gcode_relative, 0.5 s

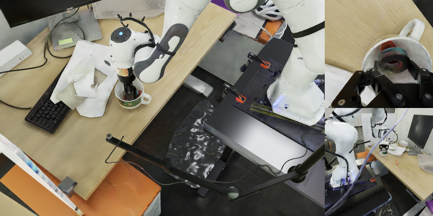R 533 325 65, 0 0 -100, -71 70 0, 64. Camera -9 835 1183, 30 -41 -86, -81 -59 0

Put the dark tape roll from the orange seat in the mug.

G91 G1 X0.0 Y-0.5 Z0.5 A0.0 B0.0 C0.0 S24.5
